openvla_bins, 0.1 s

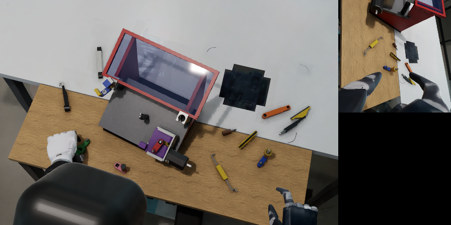R 248 204 1111, -27 -43 86, 27 -89 -36, 41, tips 2 85 169, 1 144 182, -12 97 120, -32 101 120, -51 103 119. L -260 107 1383, 19 32 93, -28 -89 37, 42, tips -14 105 157, -14 167 162, 5 116 106, 20 117 104, 41 119 105. Camera 1315, 0 -41 -91

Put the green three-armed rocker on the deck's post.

128 128 128 128 128 128 114 128 128 128 128 128 128 128 128 128 128 128 128 128 128 128 128 129 130 125 127 127 135 128 128 128 128 128 128 128 128 128 128 128 128 128 128 128
